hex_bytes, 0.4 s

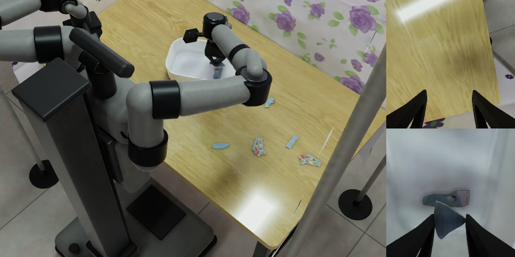R 79 1194 1054, 1 100 1, 24 -1 97, 33. L -332 1114 1049, 0 100 0, -88 0 -47, 50. Base. Camera 1260, 0 84 55, 100 0 0

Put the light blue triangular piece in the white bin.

A107E29D38118277C1AAF800800800800800800713800800800
